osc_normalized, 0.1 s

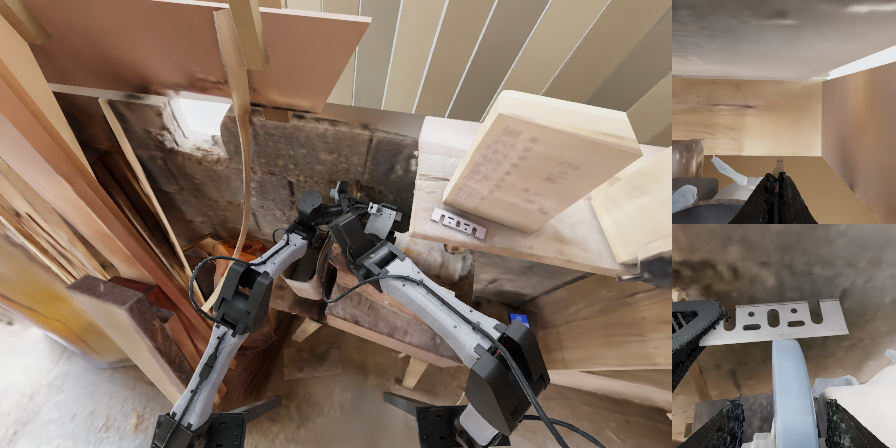R 450 -137 166, 74 -40 -55, -44 -89 5, 38. L 541 -125 132, 16 -99 4, 2 5 100, 4. Camera 110 -3 785, 50 -2 -87, -2 -100 1

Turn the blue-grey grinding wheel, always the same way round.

[0.019, -0.043, -0.017, 0.002, -0.012, 0.005, 0.23, 0.000, 0.000, 0.000, 0.000, 0.000, 0.000, 1.00]
